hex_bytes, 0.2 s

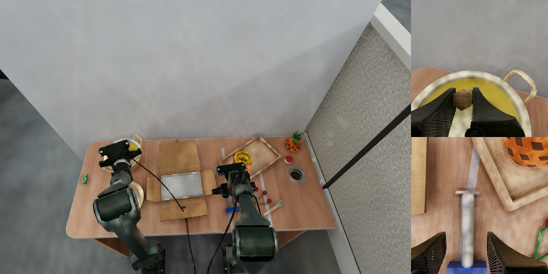R 107 937 365, -4 98 20, 98 0 19, 40. L -366 880 532, -34 46 82, 92 0 38, 17. Camera 1001, 0 83 56, 100 0 0

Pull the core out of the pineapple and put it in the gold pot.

80080080080080080099D7A07FF839800800800F63
